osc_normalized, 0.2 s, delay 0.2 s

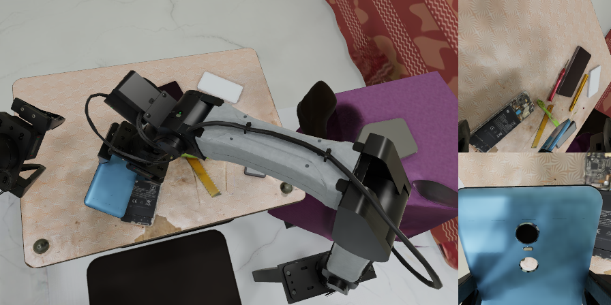R 285 69 134, 6 55 -83, -44 -73 -52, 72. L 334 182 179, 42 -41 -81, 59 -56 58, 97. Camera 62 1 728, 33 -21 -92, -25 -96 14

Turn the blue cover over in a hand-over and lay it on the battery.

[-0.028, 0.005, -0.149, -0.173, 0.011, 0.054, -0.35, -0.010, 0.028, 0.007, 0.143, 0.107, -0.033, -0.99]
